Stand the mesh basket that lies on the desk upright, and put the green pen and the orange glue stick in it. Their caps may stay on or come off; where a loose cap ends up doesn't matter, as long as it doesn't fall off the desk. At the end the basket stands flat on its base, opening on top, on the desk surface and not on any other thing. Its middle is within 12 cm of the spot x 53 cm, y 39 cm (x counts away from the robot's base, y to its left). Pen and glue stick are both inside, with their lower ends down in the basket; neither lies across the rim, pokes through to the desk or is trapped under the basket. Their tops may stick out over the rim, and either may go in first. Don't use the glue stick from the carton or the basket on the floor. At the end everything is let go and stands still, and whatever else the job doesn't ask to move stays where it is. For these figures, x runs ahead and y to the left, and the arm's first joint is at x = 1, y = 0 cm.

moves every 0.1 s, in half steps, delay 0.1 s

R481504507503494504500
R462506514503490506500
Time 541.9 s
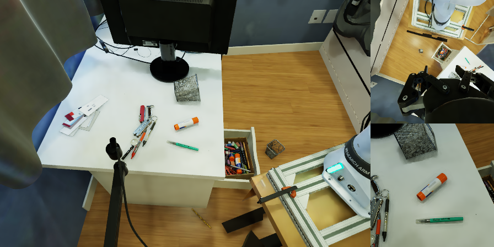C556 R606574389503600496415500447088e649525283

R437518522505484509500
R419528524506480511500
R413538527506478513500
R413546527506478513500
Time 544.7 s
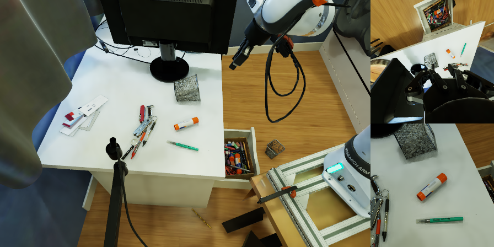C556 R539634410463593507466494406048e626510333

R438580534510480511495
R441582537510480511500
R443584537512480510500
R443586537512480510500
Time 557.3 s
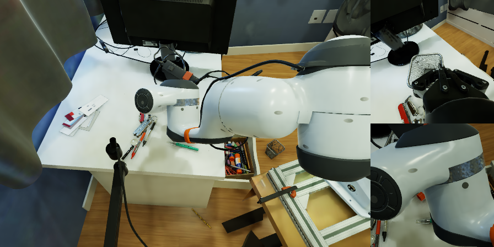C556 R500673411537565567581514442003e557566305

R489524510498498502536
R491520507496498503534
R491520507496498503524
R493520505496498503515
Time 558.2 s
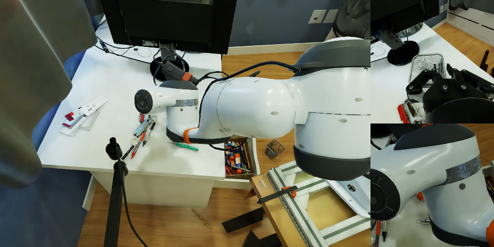C556 R499674411537565567581514442039e556567306

R495514505
R496508503
R496504501
R497484492
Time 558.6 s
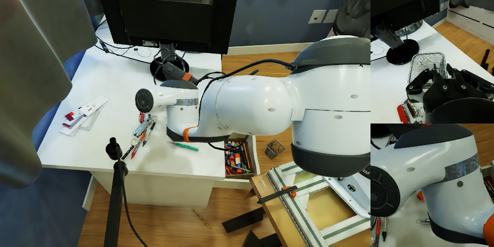C556 R499676412536566566581514442039e556567308

R498464486
R492438471496504501500
R488412457492512503500
R482414436485522506500
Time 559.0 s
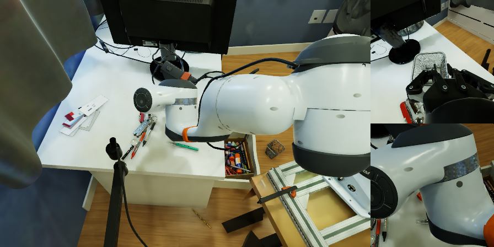C556 R497673411535566566580515442039e556566308

R476426419479530507500
R472462407475536510508
R469496400473540510508
R467528404471540510512
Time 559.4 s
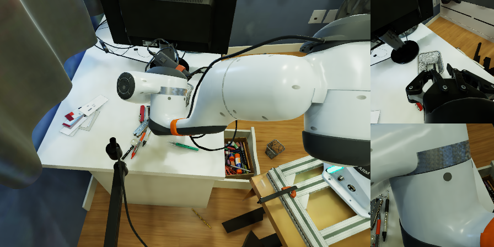C556 R492663401540572557572513432043e558560310

R468546410471540510506
R478538437479530507505
R482544448483528507500
R485546452484526504500
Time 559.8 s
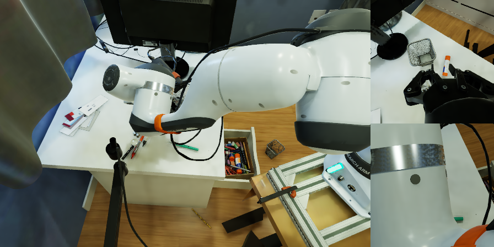C556 R488667391543581541559509420052e556561315

R486550449484524504500
R490540459488518502500
R493538467490516501500
R496536472490516500500
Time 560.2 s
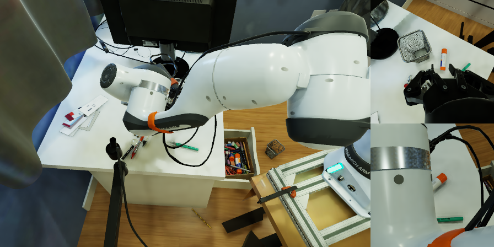C556 R485673386544584532551506414052e555564318

R498536474490514500500
R500534476490514500500
R501532478492512499500
R502530475492512499500
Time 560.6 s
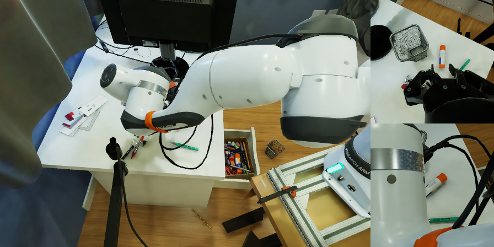C556 R485676385544586526546503411052e553566321

R502528475492512499500
R502528475492510499500
R503522477492508499500
R503516479494506499500
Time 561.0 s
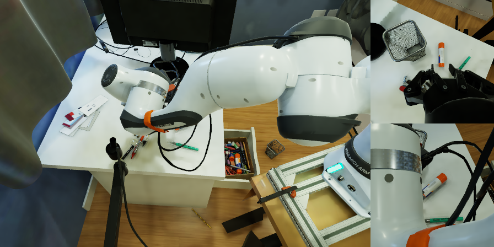C556 R484679384544587523543502410052e553568322

R503512481496506499500
R503510481496504499500
R503510481496504499500
R506510483495504497500
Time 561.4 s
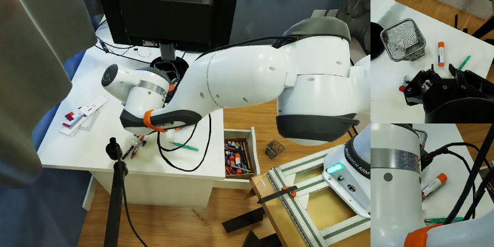C556 R484680383544587522542502409052e553568323

R506510483495504497500
R506510483495504497500
R506510483495504497500
R514526488495504497500
R522542497
R531558503
R536568509
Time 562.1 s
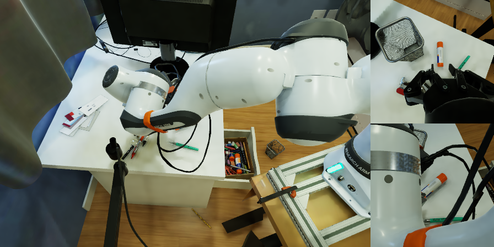C556 R485681383545587521541500409052e553569323

R536566509
R533560507
R527546502
R522536499
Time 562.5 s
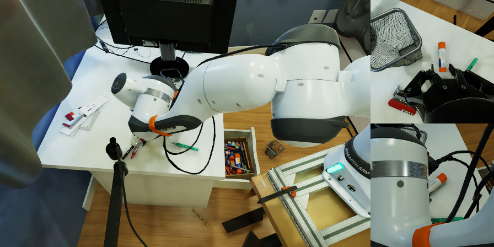C556 R490691385547586520540500408052e552572324

R516524496499500504460
R511516494499500504460
R509510493498500502460
R509506493498500502460
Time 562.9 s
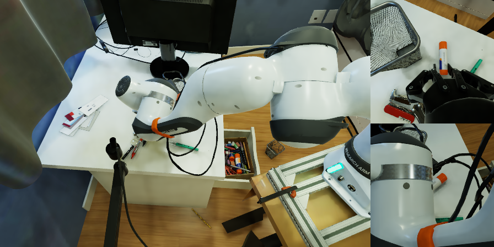C556 R491694386546586521540500409035e551573324

R509506493498500502471
R509506493498500502474
R509506493498500502474
R509506493498500502474
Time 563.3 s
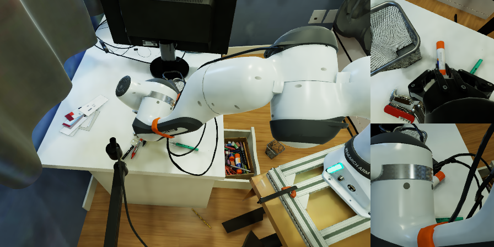C556 R491694386546586521540500409025e551573324

R509506493
R509506493
R509506493
R509506493
R507484491497504509490
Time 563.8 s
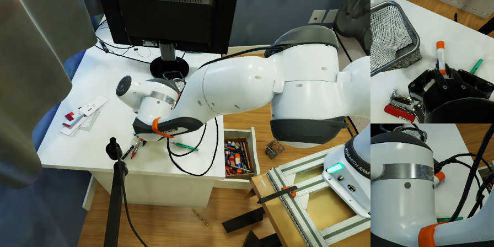C556 R491694386546587520540500408025e552572324

R505464491497510519490
R501432492495516531490
R499402492494522541490
R503374491493524548490
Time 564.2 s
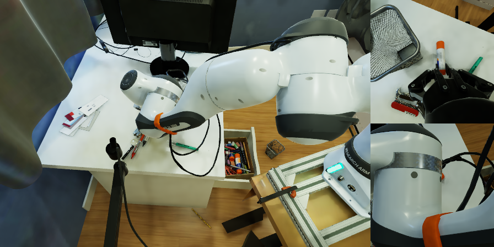C556 R490691386538591518536504407025e554566323

R509358491491526550490
R515354494491528550490
R518356495491528548490
R520362509491528548490
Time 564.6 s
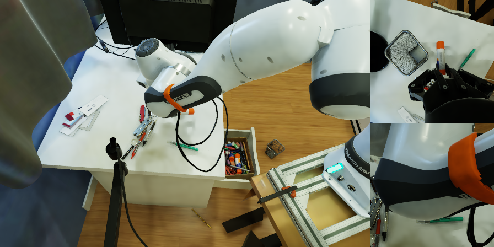C556 R487673389515598513523510403025e562547323

R517370520491526550490
R515388534489526550490
R514404542489526550490
R511428557491522550490
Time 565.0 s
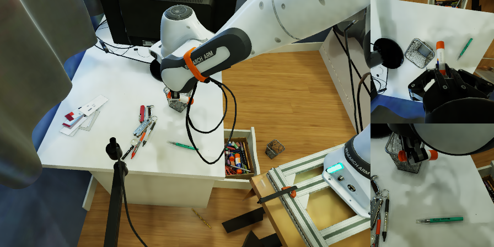C556 R486656394491599510506511401025e574532327

R506444566491520550490
R502462568493518548490
R499472563496516541490
R496476555497512535490
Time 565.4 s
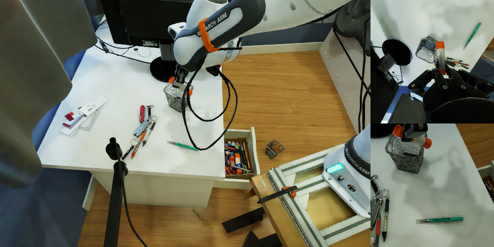C556 R487650405468594509489506401025e581526334

R493480533500506524490
R490480526499502520490
R485480522501502518490
R483480523501500518490
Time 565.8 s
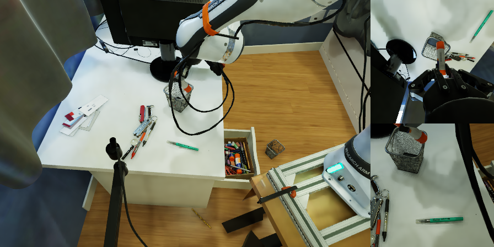C556 R488650411457590511482503402025e583526340

R483480525501500518490
R482480527500500516490
R480480527502500516490
R478480528502500516490
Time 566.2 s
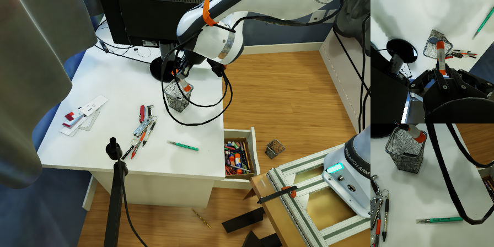C556 R489650413452587512478501402025e583526343

R478482526502500514490
R479482521502498512490
R478484517503496508490
R480484513503496506490
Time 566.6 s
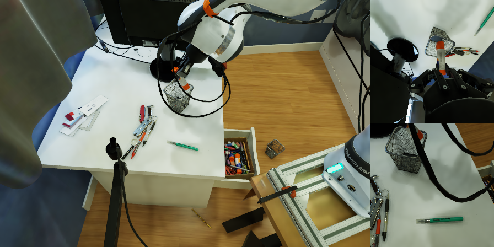C556 R489650415448584512476499403025e584526344

R479486511505494505490
R479486509503494504490
R479486511503496504490
R479486511503496504490
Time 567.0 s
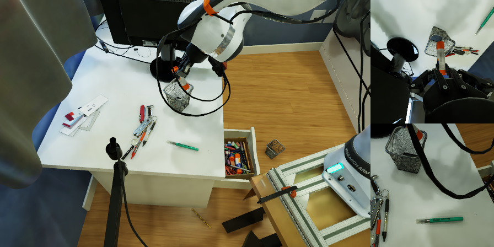C556 R488650415447584512476499403025e584526345

R481486511503496504490
R481486511503496504490
R481486511503496504490
R481486511503496504490
R481486511503496504490
R483488511503496504490
R489494508
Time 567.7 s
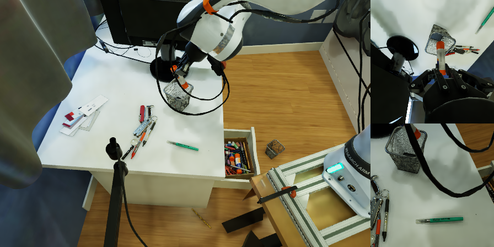C556 R487649416447584512476499403025e584526345

R495500505
R496504501
R496504499
R496504499
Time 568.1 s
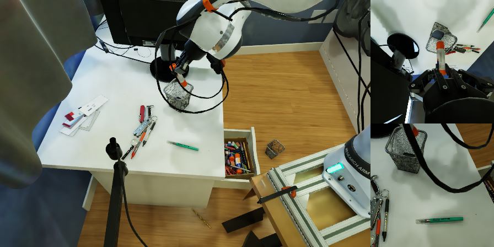C556 R486647417446583513477500403025e584526345

R496504501
R498504500
R498504500
R498504500
R498504500
R498504500
R498504500
R496524501
R494542501
R492566503
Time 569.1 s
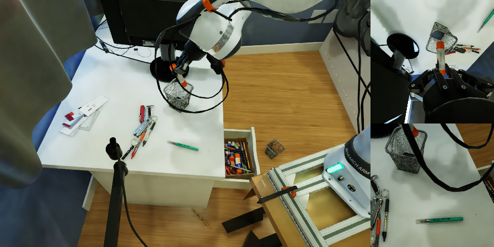C556 R486648417445583513478500403025e583527346

R493584505
R493592507
R491594509
R491584509
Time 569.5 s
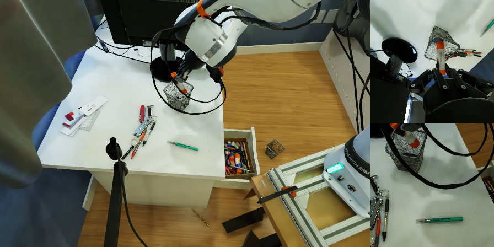C556 R486659416445583512478499402025e578532348

R491574509
R491560509
R491550507
R491534507
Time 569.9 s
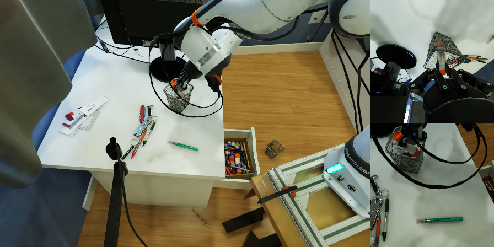C556 R486671417446583512478499402025e573538351

R493522505
R495510505502500500516
R496502503502500500515
R498500502502500500515
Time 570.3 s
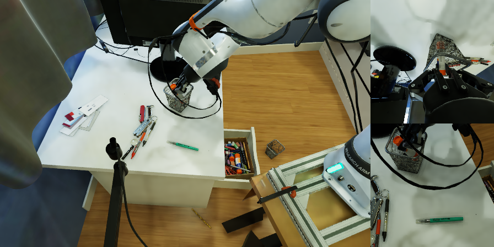C556 R485674417446583512478500402029e571541352

R500500502500500500509
hold
hold
hold
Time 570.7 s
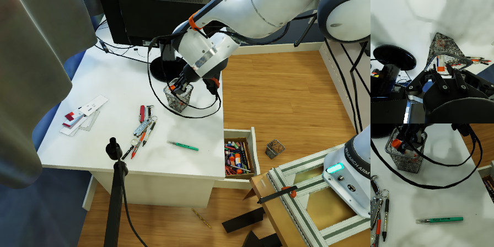C556 R485674418445583512478500402041e571541352

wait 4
R508478497
R513456494
R523432480499500496500
R533412465499502494500
R545418439496504488500
R552432415496504486500
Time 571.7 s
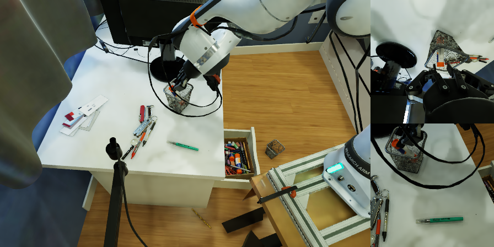C556 R485668417446583512479500402041e574538351

R555456397495504482500
R558474388495506481500
R558486390497506480500
R557492394497506482500
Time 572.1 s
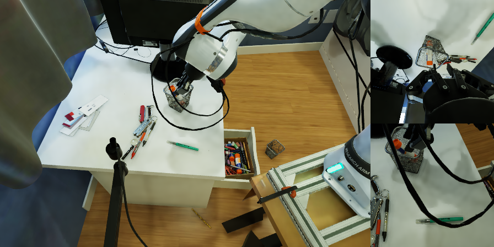C556 R489663405452587510478499403041e579531345

R556498399497506482500
R554500403497506482500
R553502407500506484500
R551504409500506484500
